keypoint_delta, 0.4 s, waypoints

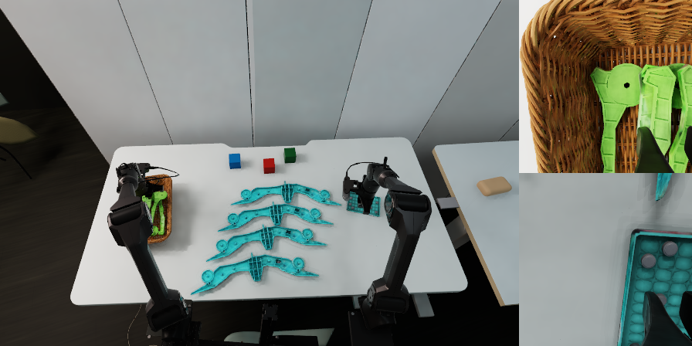R 391 1056 561, 1 100 1, 18 -1 98, 21. L -472 1018 579, -12 98 13, 99 11 10, 26. Camera 1095, -1 83 56, 100 2 0

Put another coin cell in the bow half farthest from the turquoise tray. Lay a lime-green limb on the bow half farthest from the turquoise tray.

R508496503499500494501500503 L503507500496499500504500501
